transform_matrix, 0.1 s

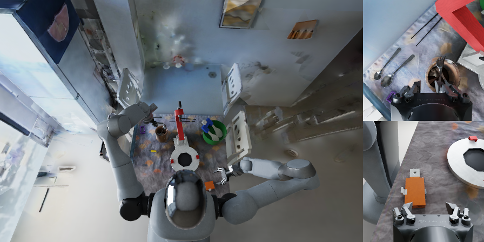R 233 -234 62, -10 58 -81, 98 19 2, 74. L 594 212 177, 20 -18 -96, -72 -69 -2, 32. Camera -87 26 1425, 50 -1 -87, 3 -100 2
right matrix: -0.163 0.982 -0.098 0.233 0.791 0.189 0.582 -0.234 0.590 0.018 -0.807 0.062; gripper: 0.074
left matrix: 0.664 -0.721 0.199 0.594 -0.697 -0.693 -0.184 0.212 0.270 -0.017 -0.963 0.177; gripper: 0.032

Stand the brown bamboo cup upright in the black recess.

right matrix: -0.178 0.977 -0.118 0.217 0.791 0.214 0.573 -0.231 0.586 0.008 -0.811 0.058; gripper: 0.075
left matrix: 0.668 -0.718 0.196 0.597 -0.695 -0.696 -0.183 0.208 0.268 -0.014 -0.963 0.160
